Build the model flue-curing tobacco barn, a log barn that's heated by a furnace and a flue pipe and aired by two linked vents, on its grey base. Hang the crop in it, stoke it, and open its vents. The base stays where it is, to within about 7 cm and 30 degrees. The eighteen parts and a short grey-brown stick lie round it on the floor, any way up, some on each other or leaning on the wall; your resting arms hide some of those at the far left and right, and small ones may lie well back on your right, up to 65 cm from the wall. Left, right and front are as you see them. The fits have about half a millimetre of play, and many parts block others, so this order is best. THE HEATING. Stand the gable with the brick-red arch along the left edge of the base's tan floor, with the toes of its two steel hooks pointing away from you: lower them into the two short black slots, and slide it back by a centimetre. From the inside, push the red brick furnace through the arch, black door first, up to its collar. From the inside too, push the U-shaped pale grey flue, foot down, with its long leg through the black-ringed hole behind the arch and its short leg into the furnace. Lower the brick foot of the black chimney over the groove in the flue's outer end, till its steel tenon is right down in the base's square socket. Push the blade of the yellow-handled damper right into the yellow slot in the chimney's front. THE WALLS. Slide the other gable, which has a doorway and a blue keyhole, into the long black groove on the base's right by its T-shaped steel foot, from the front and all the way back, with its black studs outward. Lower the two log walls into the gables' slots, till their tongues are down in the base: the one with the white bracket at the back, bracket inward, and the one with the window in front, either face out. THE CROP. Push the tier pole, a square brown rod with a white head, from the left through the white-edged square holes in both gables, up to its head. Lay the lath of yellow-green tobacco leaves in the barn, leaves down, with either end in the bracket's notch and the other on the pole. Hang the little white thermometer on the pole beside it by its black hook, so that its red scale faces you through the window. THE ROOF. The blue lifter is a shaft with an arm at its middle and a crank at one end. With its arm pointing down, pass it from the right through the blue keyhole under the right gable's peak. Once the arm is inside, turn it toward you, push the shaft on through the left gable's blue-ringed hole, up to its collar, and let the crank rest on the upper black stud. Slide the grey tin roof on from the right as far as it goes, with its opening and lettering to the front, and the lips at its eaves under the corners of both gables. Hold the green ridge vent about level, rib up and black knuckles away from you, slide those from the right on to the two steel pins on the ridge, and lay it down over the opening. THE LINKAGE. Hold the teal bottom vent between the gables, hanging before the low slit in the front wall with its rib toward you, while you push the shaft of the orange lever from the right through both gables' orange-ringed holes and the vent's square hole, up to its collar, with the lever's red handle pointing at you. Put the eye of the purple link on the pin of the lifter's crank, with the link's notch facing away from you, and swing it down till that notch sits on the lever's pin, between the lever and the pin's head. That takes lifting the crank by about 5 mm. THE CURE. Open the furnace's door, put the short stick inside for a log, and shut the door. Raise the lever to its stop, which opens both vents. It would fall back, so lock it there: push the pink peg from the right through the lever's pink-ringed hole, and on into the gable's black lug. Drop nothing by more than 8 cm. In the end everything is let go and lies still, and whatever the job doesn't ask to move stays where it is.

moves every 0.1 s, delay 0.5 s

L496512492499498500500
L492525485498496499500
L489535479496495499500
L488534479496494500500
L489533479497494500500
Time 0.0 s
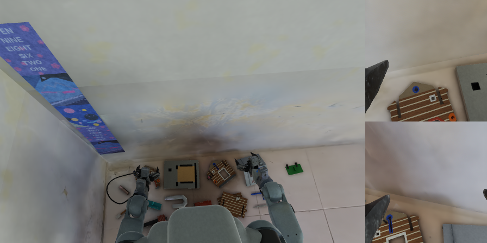C566 R582837351472555579594498534102e616770205 L447841337505560580600503491101e429782187

L490534479497495499500e499496494
L489535478496495499500e496496496
L490534478496495500500
L492534478496495499500
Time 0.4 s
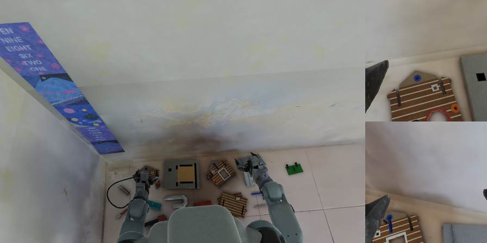C566 R582837351472555579594498534102e616770205 L444851331501562578600502498101e431781185

L492534478496495499500
L490533479497495499500
L490531480497495499500e497500501
L493522485497496500500e492499502
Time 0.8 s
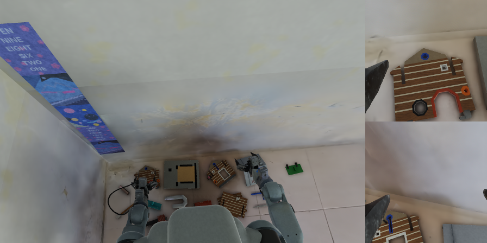C566 R582837351472555579594498534102e616770205 L439864323495565576600501506101e433780183

L496517489498498500500
L497515492499498499500
L496516491
L497512493499498500500
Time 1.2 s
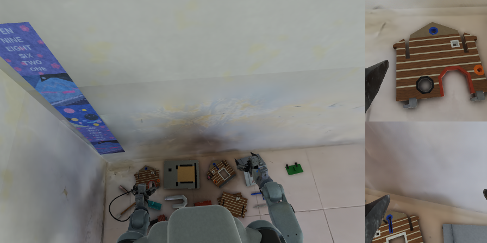C566 R582837351472555579594498534102e616770205 L435876316491568573599499513101e435780182

L497509495
L497507496499498500500e492500504
L497507497e490500504
L499507498
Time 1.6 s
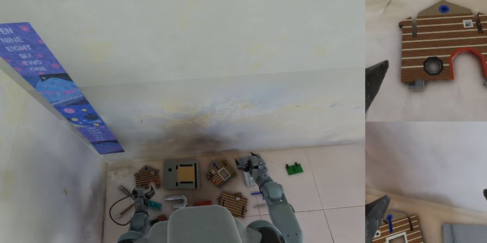C566 R582837351472555579594498534102e616770205 L433882311489569571599500516101e433780182

L499507496499499499500
L499507496
L500504498
hold
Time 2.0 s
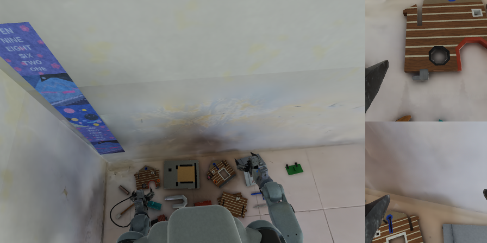C566 R582837351472555579594498534102e616770205 L432885310487570570598500518101e433780183

hold
hold
L498506507
L497511511
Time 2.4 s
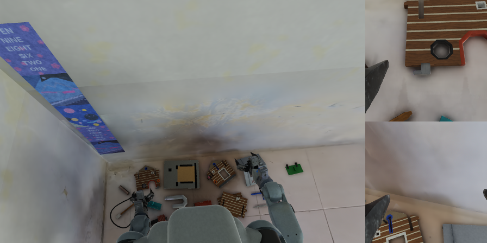C566 R582837351472555579594498534102e616770205 L432888308487571569598500519101e432781184

L498509510
L500509507
L500508507
L499507506e493503510
L500504503e491501507
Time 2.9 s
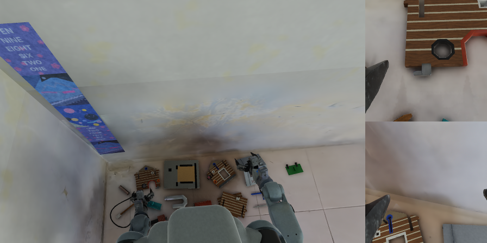C566 R582837351472555579594498534102e616770205 L431890311487571570598500519101e432782185

L499504503
L500505504
L499505505
L500506505
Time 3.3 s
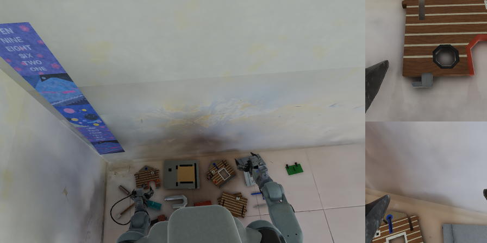C566 R582837351472555579594498534102e616770205 L431893313487571569598499520101e432784189

L501504503501500500460
L501501501501500500460
L502501498499500500460
L501501499499500500460
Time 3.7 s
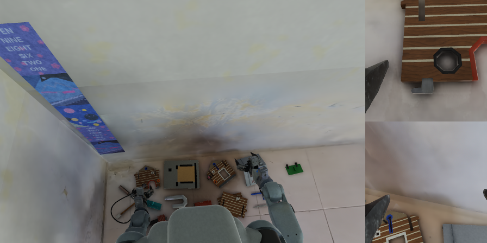C566 R582837351472555579594498534102e616770205 L430894315487571569598500519101e431785191

L501501499500500500460
L501501499500500500460
Le495499501
Le495499501
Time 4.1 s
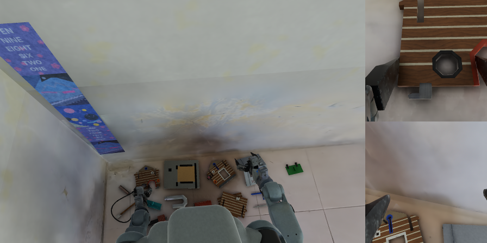C566 R582837351472555579594498534102e616770205 L430895316487570570598499519078e431786193

hold
hold
hold
R489500489495499504460 L500489499
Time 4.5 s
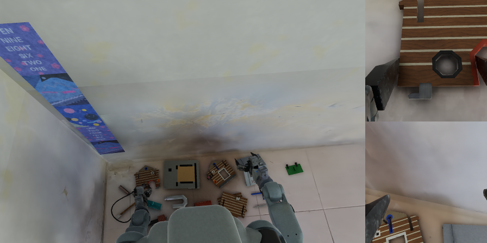C566 R582837351472555579594498534102e616770205 L430895316486570570598499520078e431786193

R479500478491499509460 L500478499
R480498480493498508460 L499476502
R482499482493498507460 L508474501502504499490
R481500480492499508461 L519473496503508498490
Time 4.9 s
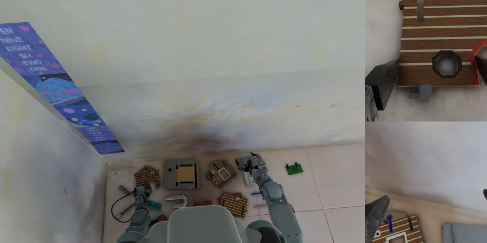C566 R582837351472555579594498534102e616770205 L430895316486570570598499520078e430785192

R479500479492499508473e509489497 L524473494503509497490
R479501478492498508488e512487499 L529478493503511497490
R479502477491497508500 L532481493503512497490
R478503477491498509500 L533484492503512497490
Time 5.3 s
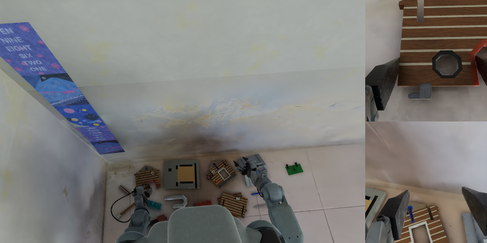C566 R574838342464561571593513536050e616768203 L432888315489571570599499517078e427782189

R487501487495499505500 L520489496503507498490
R487501486495499505500e516485505 L519490496503508498490
R481501481493499507500e521481508 L528487493503511497490
R479504476491498507500 L533485491503512496490
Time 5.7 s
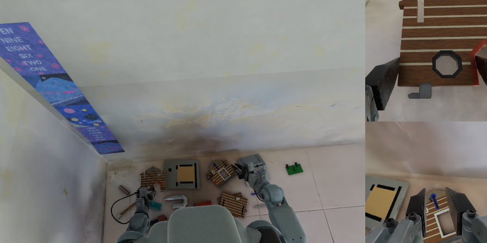C566 R565838334455564562589529535023e619765202 L443880311503569572600495502078e422777184

R486503484494498505500 L521489495502507498490
R486502486495498505500e514488508 L519489496502508498490
R481502481492499508500e518484511 L527486494503511497490
R480505475491498508500 L532484492503512497490
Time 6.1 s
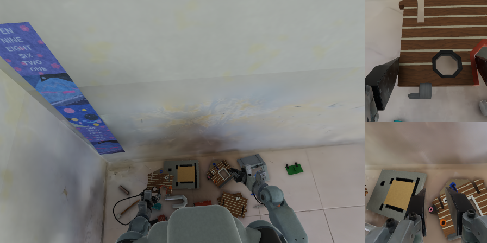C566 R559838328448564556586540533023e622762203 L454876308515566573599491487078e418773183

R478505473490498509500 L533484493503513496490
R475505472489498510500e511490510 L533483496504515495490
R480503479492498508500e515487515 L523486500504512497490
R482505478492498507500 L520485504504511497490
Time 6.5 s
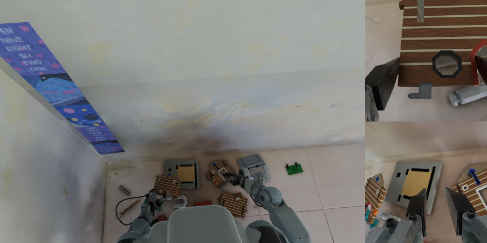C566 R552838321441564549580552530023e627758205 L464872305528564572596488473078e414771183

R477504475490498509500 L522484505504514496490
R479503478491498508500e510493515 L517486507504512497490
R480502479492499508500e513491519 L513487509503511497490
R478505474490498508500 L517487508503514496490
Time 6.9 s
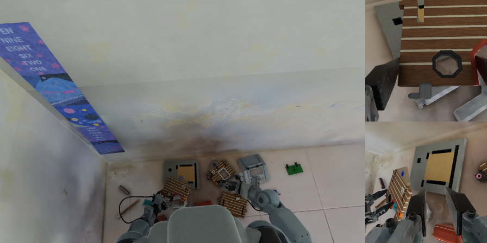C566 R543839311431561539572565524023e630754208 L477867301544560567588484456078e409769186

R480504476491498508500 L512488510504511497490
R480502480492498508500e504501514 L510488511504511497490
R477503477490498510500e506501518 L513488509503514496490
R481504478492498508500 L508488512504511497490
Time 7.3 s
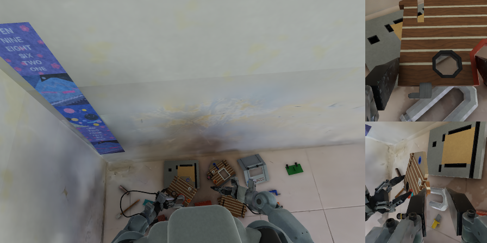C566 R534840302423556530563576517023e633753212 L485862301559555559577481440078e405770192

R484504480492499506500 L507490512504510497490
R483502482492499507500e501503512 L509491508502510497490
R484502484494499507500e504501517 L506491511502508498490
R489504486495498504500 L505492509503507498490
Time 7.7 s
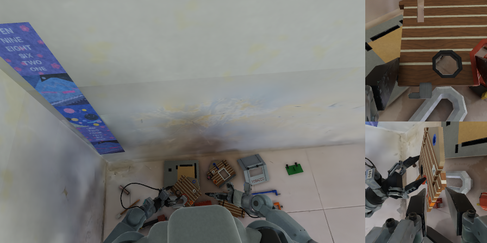C566 R525840293415549521551586507023e634753216 L491858303573549548563479425078e402772199

R492502490496499503500 L503494506502505499490
R496500496 L504494506502505499490
Re506494514 L505493506502506498490
Re508493517 L504493508502506498490
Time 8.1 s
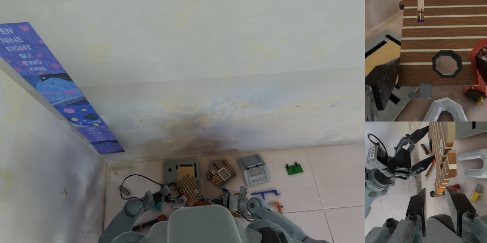C566 R518841286411542515542591499023e634755220 L495855306580545539551480417078e400774207

L505493507502505498490
L505493507502505498490
L505493506502505498490
Re505495511 L503494507502503498490
